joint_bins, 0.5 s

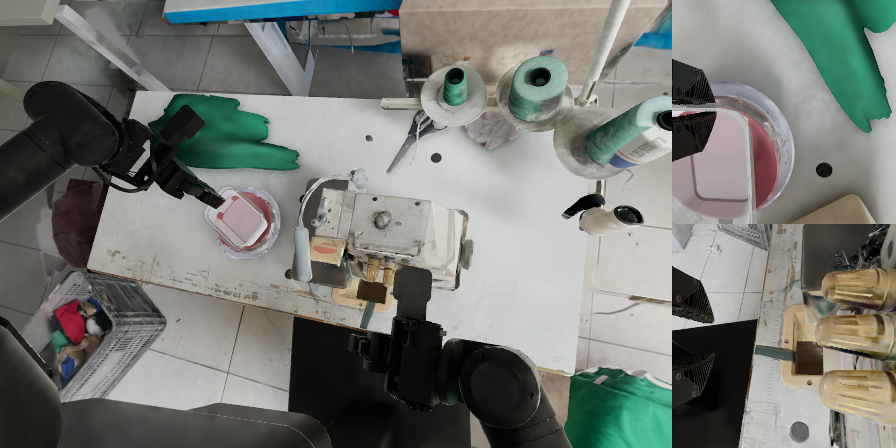R joints 38 -26 8 -129 -94 61 -52, 82 -79 126, 0 43 -90, -12 -90 -42, 29. L joints -56 50 -76 -86 62 72 -14, 368 276 107, -11 -16 -98, -61 -77 19, 2. Camera 154 -211 858, 20 26 -94, 5 -96 -26

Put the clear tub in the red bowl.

128 128 128 128 128 128 128 80 129 129 129 126 129 128 130 69
